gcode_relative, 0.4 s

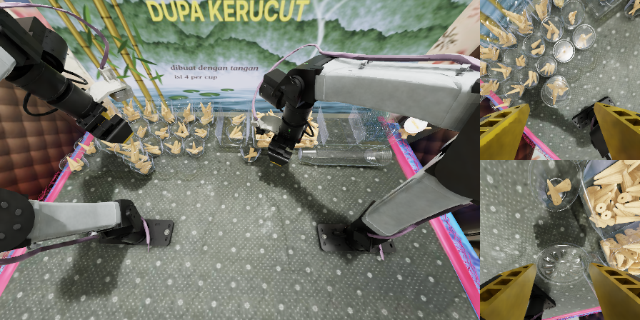R 227 -113 113, 1 0 -100, 88 -47 1, 74. L 217 335 215, 20 -15 -97, -58 -81 1, 90. Camera -82 5 557, 52 2 -85, 3 -100 -1

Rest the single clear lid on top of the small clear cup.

T1 G91 G1 X16.0 Y47.5 Z-5.8 A-0.2 B-0.1 C-25.5 S69.7
T2 G91 G1 X0.0 Y0.0 Z0.0 A0.0 B0.0 C0.0 S90.2
